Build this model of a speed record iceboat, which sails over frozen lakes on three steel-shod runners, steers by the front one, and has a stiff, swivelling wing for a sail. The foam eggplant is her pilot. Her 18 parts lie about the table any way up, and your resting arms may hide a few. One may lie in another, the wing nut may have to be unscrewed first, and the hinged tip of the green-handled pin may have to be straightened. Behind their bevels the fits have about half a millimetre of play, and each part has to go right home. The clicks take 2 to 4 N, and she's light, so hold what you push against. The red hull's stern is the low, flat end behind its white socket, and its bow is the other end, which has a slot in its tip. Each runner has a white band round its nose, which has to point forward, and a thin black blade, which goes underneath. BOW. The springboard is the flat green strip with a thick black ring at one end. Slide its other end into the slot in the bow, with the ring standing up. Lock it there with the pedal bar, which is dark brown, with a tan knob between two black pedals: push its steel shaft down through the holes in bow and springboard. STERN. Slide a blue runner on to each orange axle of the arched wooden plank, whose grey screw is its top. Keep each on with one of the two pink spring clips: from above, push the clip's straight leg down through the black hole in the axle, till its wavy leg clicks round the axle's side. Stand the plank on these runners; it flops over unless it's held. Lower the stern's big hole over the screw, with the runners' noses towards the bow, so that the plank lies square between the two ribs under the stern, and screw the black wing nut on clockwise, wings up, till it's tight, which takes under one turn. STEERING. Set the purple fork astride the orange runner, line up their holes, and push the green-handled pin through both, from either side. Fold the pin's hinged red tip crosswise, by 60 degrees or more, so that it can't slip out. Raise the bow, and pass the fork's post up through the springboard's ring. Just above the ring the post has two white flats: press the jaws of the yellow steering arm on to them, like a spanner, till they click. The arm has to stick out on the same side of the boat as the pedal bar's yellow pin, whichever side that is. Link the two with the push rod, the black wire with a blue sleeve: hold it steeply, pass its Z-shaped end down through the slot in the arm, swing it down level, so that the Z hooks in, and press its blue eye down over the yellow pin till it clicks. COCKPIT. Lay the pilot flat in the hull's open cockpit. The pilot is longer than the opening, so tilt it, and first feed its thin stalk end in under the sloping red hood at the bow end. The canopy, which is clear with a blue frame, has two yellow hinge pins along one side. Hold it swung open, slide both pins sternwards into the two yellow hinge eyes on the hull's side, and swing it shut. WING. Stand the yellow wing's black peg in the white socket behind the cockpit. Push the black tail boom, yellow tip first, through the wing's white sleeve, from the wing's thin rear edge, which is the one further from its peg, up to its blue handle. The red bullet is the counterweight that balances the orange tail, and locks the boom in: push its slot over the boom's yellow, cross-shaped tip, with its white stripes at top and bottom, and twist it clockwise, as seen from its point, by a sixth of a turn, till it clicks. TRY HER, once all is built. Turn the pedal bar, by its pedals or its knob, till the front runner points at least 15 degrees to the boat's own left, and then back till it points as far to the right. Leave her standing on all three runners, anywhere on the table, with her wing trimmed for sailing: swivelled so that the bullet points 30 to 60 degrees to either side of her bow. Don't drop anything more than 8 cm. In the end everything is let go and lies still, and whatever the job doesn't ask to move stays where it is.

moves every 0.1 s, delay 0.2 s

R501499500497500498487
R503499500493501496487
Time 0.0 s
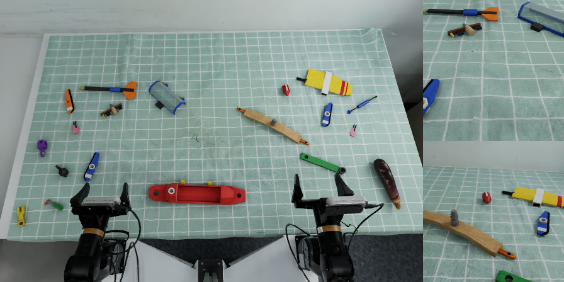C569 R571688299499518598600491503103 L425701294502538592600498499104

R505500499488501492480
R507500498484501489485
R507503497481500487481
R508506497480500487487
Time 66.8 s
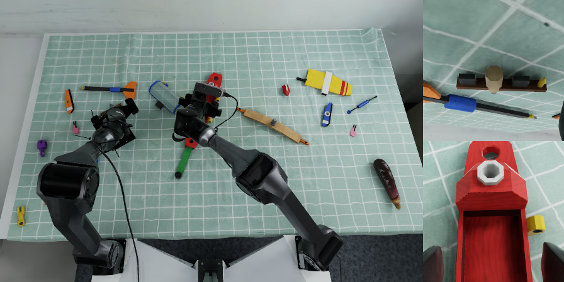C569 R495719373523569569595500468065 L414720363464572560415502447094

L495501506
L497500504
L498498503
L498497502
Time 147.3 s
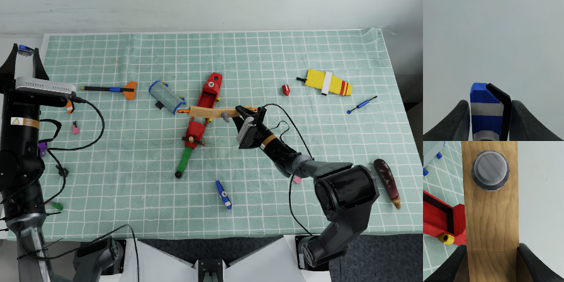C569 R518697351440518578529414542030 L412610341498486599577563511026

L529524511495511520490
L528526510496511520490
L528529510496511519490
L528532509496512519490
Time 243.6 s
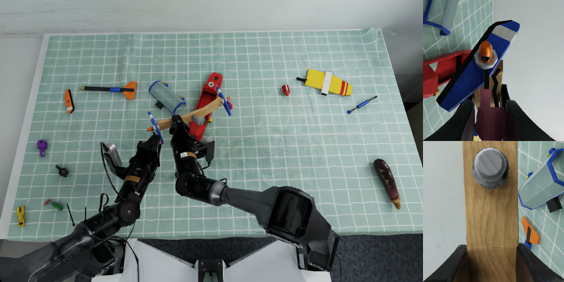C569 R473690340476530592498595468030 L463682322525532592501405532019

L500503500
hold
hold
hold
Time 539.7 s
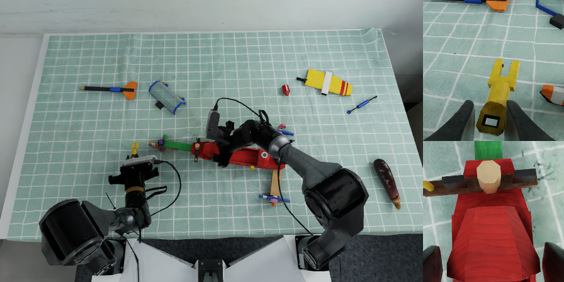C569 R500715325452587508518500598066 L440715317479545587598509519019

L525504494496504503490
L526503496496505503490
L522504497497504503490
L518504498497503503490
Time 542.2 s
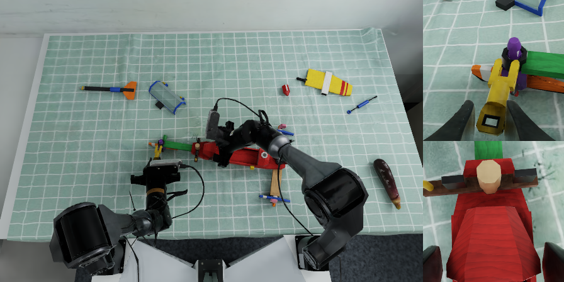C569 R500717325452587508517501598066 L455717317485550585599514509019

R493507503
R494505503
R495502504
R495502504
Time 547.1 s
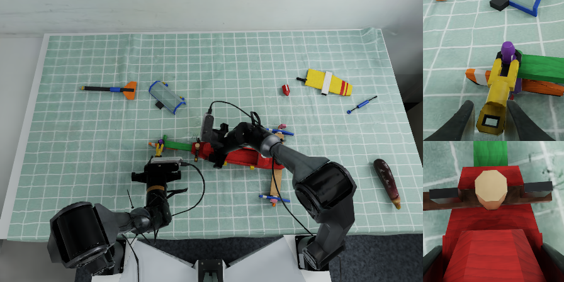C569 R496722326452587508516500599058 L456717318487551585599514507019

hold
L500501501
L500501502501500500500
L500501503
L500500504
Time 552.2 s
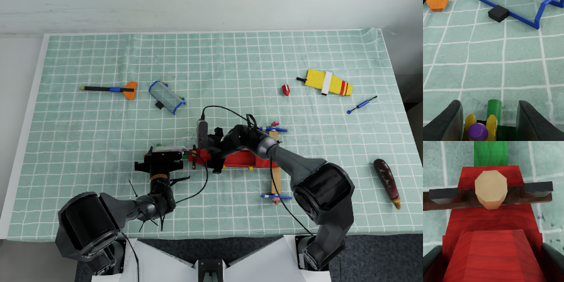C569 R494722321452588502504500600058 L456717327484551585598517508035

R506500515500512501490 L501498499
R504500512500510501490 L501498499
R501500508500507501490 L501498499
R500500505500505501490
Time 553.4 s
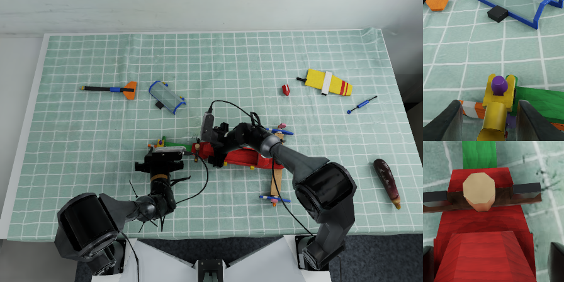C569 R496721326452587510517498599073 L457717326484551584598516508035

R499501495
R499500496
R499500497
hold
hold
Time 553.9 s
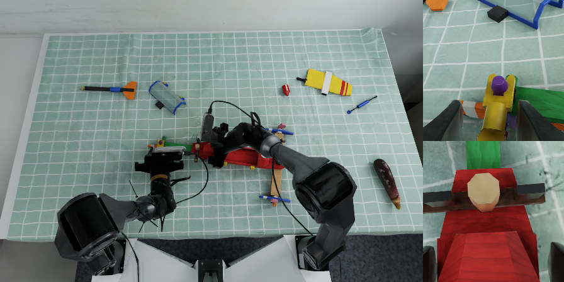C569 R496721326452587509516499599074 L457717326484551585598516508035

hold
hold
hold
hold
hold
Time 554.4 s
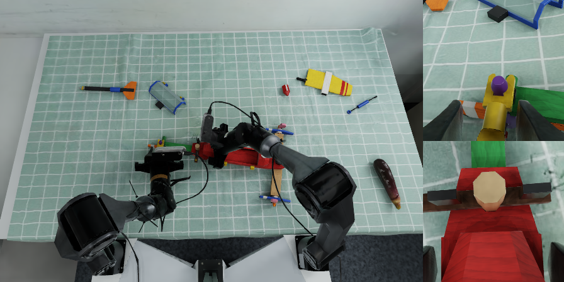C569 R496722325452587508515500599074 L457717326484551585598516508035

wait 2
R503496500 L500499498
R506491499 L500497495
R513478501501502501491 L501493488
R518465503502504501491 L501491482
R516470503502504501495 L499493484
R515471508501507503484 L497496488
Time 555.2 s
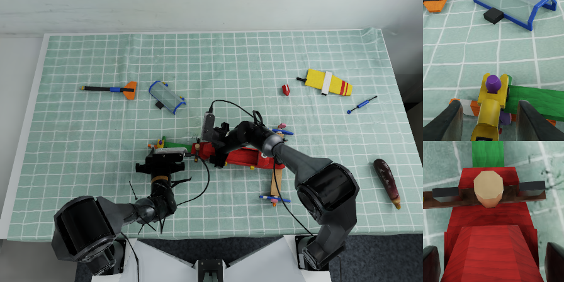C569 R498716326451587508516500599065 L459714323486551585599515507035

R516468515502510504484 L497497490
R516463520503513506493 L497497491
R517460525505516508484 L496498493
R517461526506517509484 L496499496
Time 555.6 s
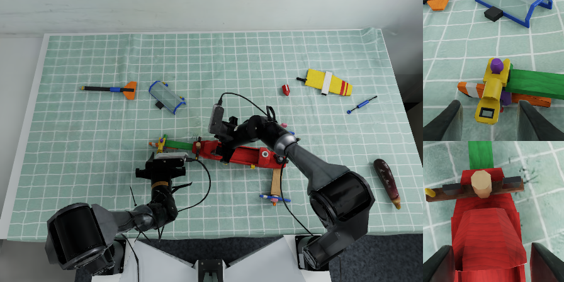C569 R503707329449585513525500597050 L459713320485551585599515508035

R514467522505515508493 L496500498
R514467526505516509484 L496501499
R515466530506518511484 L496501500
R513471526506516509493 L496501499
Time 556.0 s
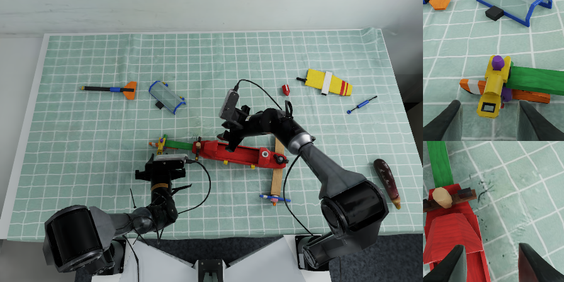C569 R507698336445580524539499592026 L459712319485551585598515508035

R515471528507517510500 L497500500
R518470531507519511500
R515475526506516509500
R519476527506517509500
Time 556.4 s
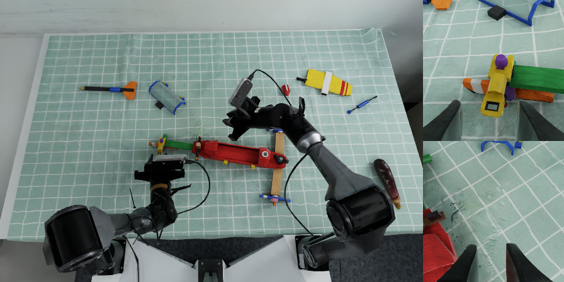C569 R511691344443573537554500584019 L458712319484551585598516508035

R522475530506519510500
R519478525506516508500
R523478526506517508500
R527478528506519509500
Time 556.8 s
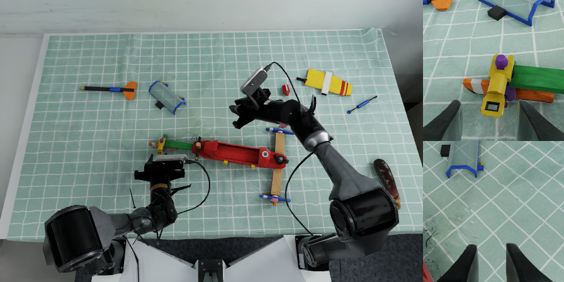C569 R516687352444567548566501575019 L458712319484551585598516508035

R523481523506516508500
R527482524506518508500
R531484525506519508500
R527488520504516506500
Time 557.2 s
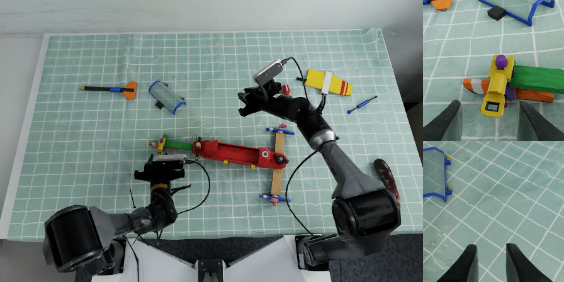C569 R523682360448560561579505561019 L458712319484551585598516508035

R532491519504517505500
R536494520503519506500
R531496517502517505500
R535499517502518505500
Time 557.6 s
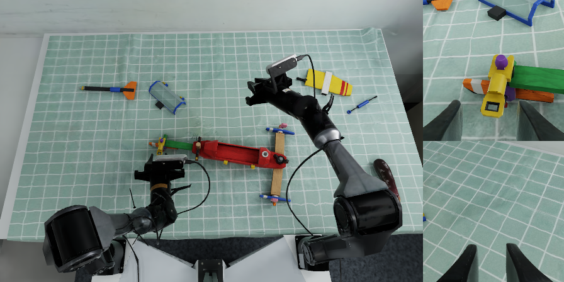C569 R530679367455555571587508549019 L458712319484551585598516508035

R539503517501520506500
R535504514501518504500
R539507513500518504500
R542509513500520504500
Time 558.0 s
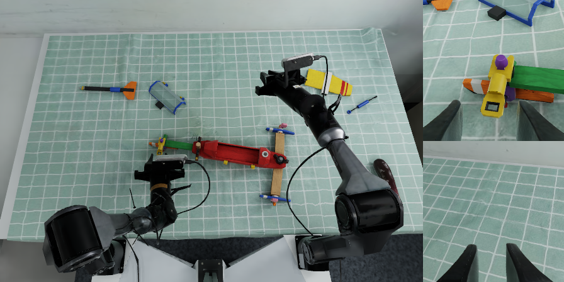C569 R540677373466550579594512533019 L458712319484551585598516508035

R538509511500518504500
R541512509499519504500
R543513507499520504500
R540513505499518503500
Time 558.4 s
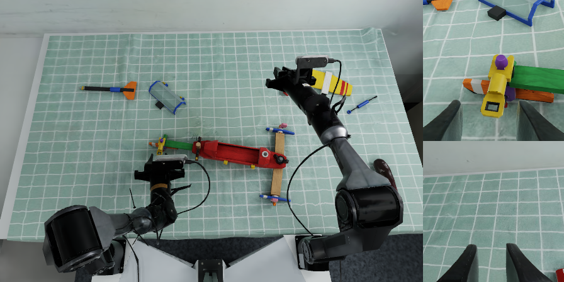C569 R552679378480548585598517513019 L458712319484551585598516508035

R542515504499519503500
R544517502498519503500
R541516501498518502500
R543518499498519502500
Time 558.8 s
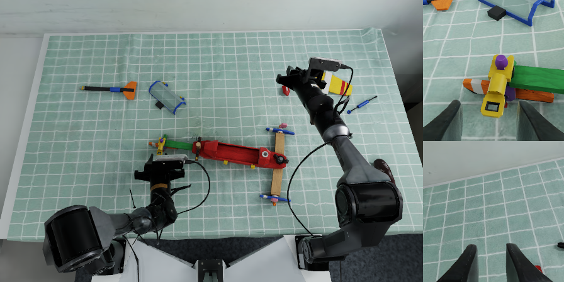C569 R564683380495549587598520494019 L458712319484551585598516508035

R544519497497519502500
R542518496497518501500
R543520493496518501500
R544522491496519501500
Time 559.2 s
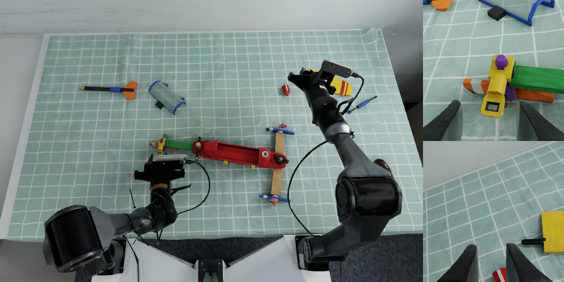C569 R575687381508551586595523478019 L458712319484551585598516508035

R541522491496518500500
R541524488496518500500
R542525486496519500500
R540524486496518501500
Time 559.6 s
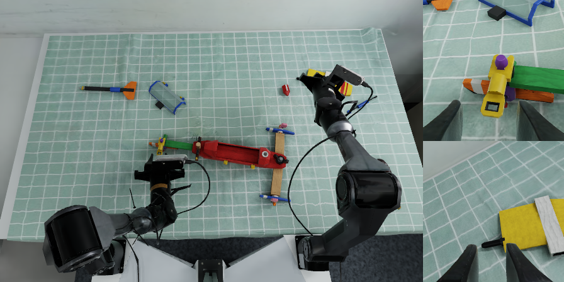C569 R588694379524554581588523458019 L458712319484551585598516508035

R540524484496519501500
R540525482496519501500
R539525481496519500500
R539527480495518500500
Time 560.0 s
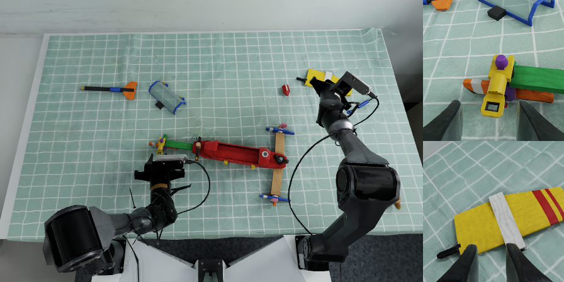C569 R600701376537558573578522442019 L458712319484551585598516508035

R539528478495518500500
R538528478496518500500
R527519483497514500500
R524517484498512500500
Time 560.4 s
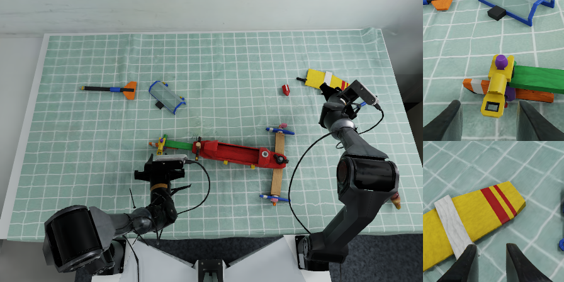C569 R611709371549561562566520428019 L458712319484551585598516508035

R522516486498510499500
R523516486498510499500
R521515488498509498500
R518511490498508498500
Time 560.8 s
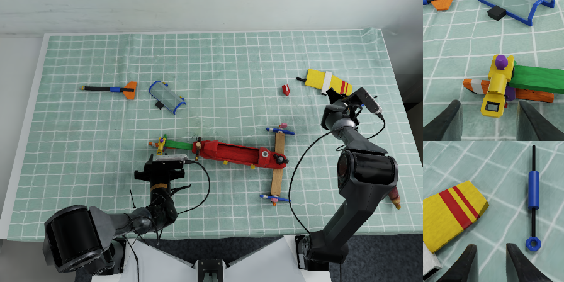C569 R618715368555564555557520420019 L458712319484551585598516508035

R515508492499506498500
R512503494499504498500
R511501497500504498500
R511501499500503497500
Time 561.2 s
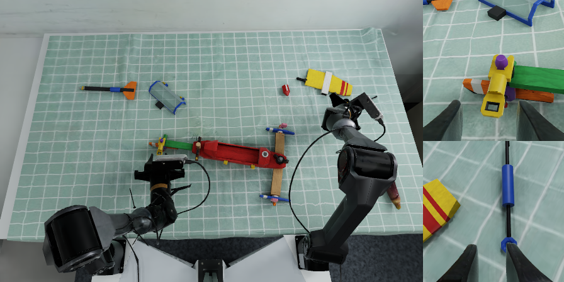C569 R621719366557565550553518417019 L458712319484551585598516508035

R512502500500503497500
R512502499500503498500
R512501500500502498500
R510499499500502497500
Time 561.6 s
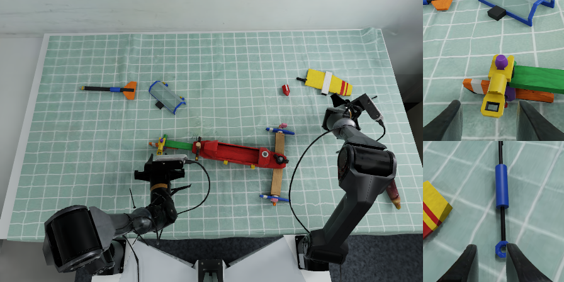C569 R623722366558565549551517416019 L458712319484551585598516508035

R507498499
R506497499
R506496499
R505496499
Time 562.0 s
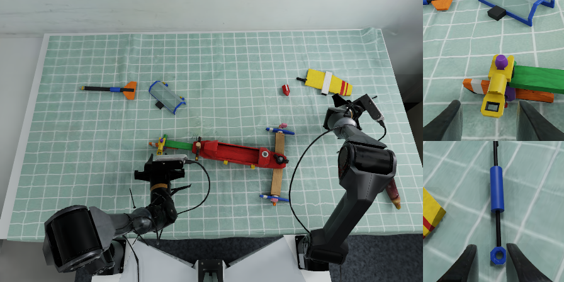C569 R624722366559565548550517415019 L458712319484551585598516508035

R505497499
R503498499
R502499500
hold
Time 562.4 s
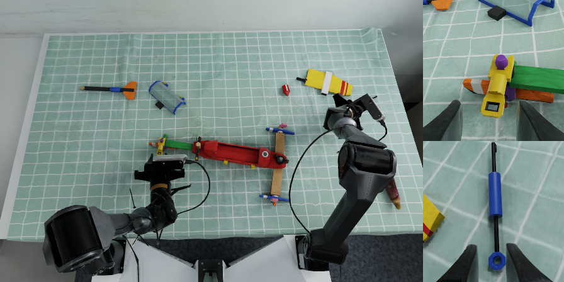C569 R625721366560564548550516415019 L458712319484551585598516508035

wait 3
R505504502
R509508504500499501500
R508508504
R507508505
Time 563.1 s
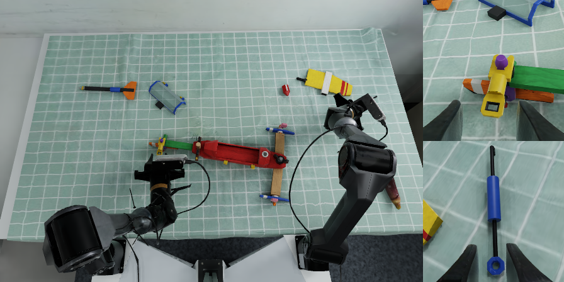C569 R627722366561563547550516415019 L458712319484551585598516508035

R504508506
R503508507
R503508506500499502500
R502506506
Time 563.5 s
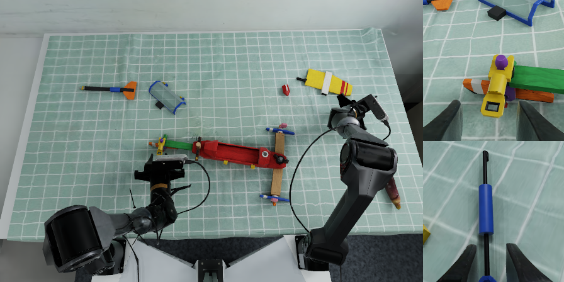C569 R630725367561563547549516414019 L458712319484551585598516508035

R501506506
R501507506
R500507505
R499505503
